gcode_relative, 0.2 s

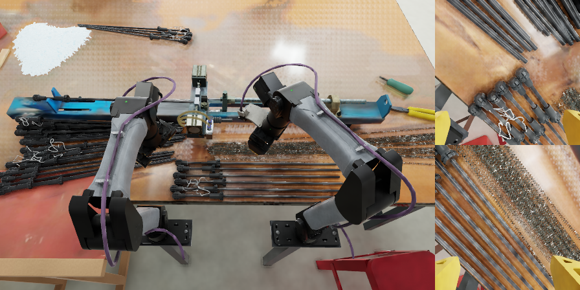R 248 -94 163, 14 13 -98, 81 -59 4, 69. L 212 228 163, 15 2 -99, 81 -58 11, 85. Camera -173 40 854, 50 1 -87, 1 -100 0

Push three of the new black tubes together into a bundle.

T1 G91 G1 X-10.4 Y10.7 Z-12.6 A-1.1 B1.1 C4.2 S68.5
T2 G91 G1 X-7.4 Y-1.3 Z-11.1 A0.2 B1.2 C4.5 S84.7
